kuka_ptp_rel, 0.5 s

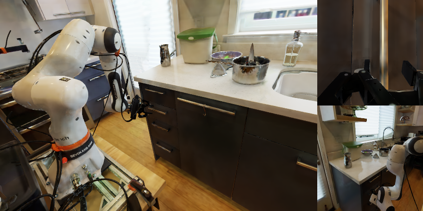R joints 22 55 12 -115 -119 112 63, 569 183 -235, 80 -43 -43, -47 1 -88, 51. Camera -94 -567 377, 61 61 -51, 65 -75 -14

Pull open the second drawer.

PTP_REL {A1 -0.04, A2 0.07, A3 -0.02, A4 0.09, A5 -0.05, A6 0.02, A7 -0.01}
GRIP(50.9)
